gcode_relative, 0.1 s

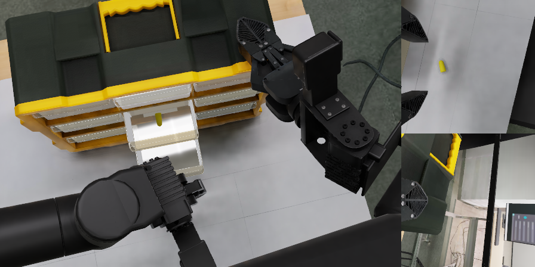R 427 -100 330, 88 26 -39, 28 -96 0, 0. L 228 67 69, 2 0 -100, -22 97 0, 75. Camera 153 32 960, 21 -5 -98, -22 -98 0

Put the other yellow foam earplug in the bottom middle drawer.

T2 G91 G1 X0.6 Y0.2 Z-2.2
